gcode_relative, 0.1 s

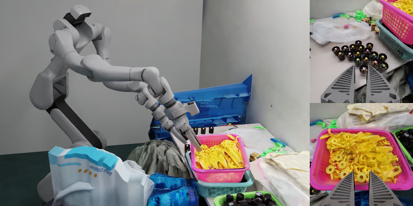R 772 -275 181, 53 15 -84, 27 -96 0, 42. L 636 1 62, 70 6 -71, 9 -100 0, 35. Camera 1068 -1665 907, -32 88 -34, 94 34 0

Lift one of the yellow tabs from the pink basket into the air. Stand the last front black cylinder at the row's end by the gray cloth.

T2 G91 G1 X0.6 Y-1.7 Z-1.1 A0.0 B0.0 C0.0 S36.6
